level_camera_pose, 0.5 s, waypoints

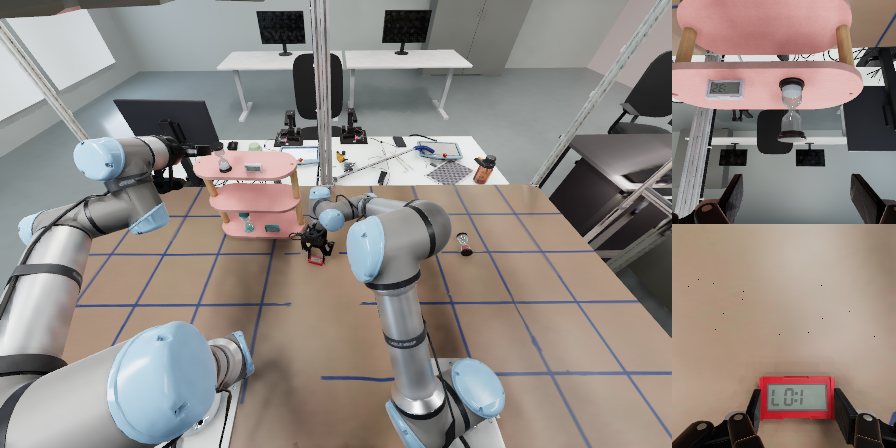R -88 899 634, -9 95 -30, -96 0 28, 62. L -424 400 680, 5 47 88, -100 0 6, 88. Camera 917, 0 73 68, 100 0 0
R478725408491595470404500528062 L394600420505547588400500506088

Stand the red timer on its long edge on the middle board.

R468709413496600500403496523022 L394600420505547588400500505088
